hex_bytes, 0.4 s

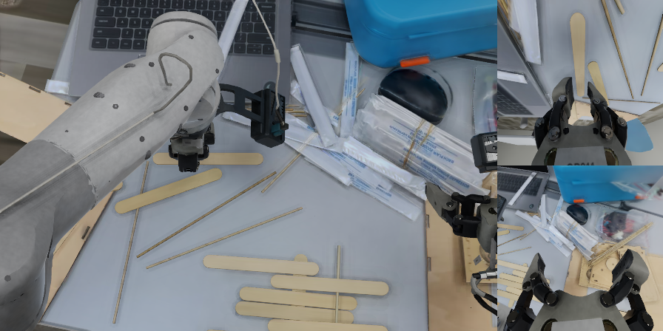R 270 879 334, -12 58 81, 99 0 14, 126. L -75 1002 415, -1 100 0, -1 0 -100, 25. Camera 1023, 0 93 37, 100 0 0

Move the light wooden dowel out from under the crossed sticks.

80080080080080080000091AAD571C7FF80855ADAB
